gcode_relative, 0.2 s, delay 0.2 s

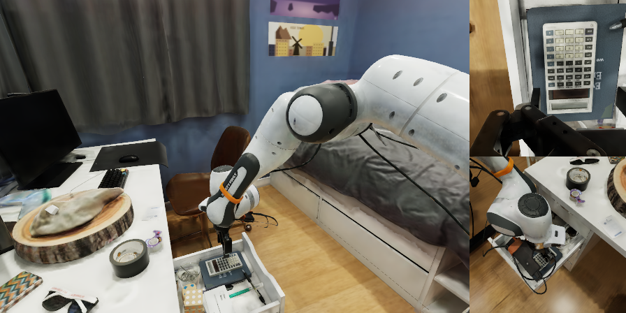R 635 210 -136, 2 3 -100, -99 11 -1, 80. Camera -15 442 526, 85 -38 -37, -42 -91 -3

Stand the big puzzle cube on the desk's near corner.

G91 G1 X-32.6 Y36.9 Z10.2 A4.7 B-0.6 C-3.3 S80.0
